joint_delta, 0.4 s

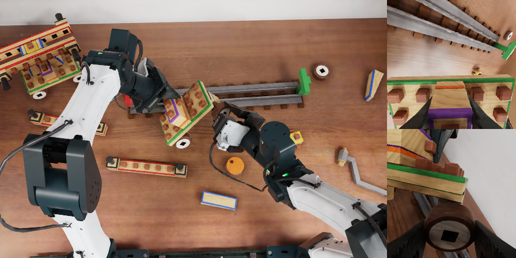R joints 26 82 25 40 -10 -44, 344 -48 168, 77 57 -29, 60 -51 62, 51. L joints -9 114 92 -57 38 -38, 393 81 154, 5 -64 -76, 42 -68 60, 31. Camera 31 29 898, 35 0 -94, -3 -100 -1

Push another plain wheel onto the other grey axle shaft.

R503507500504504500459 L500500500500500500469
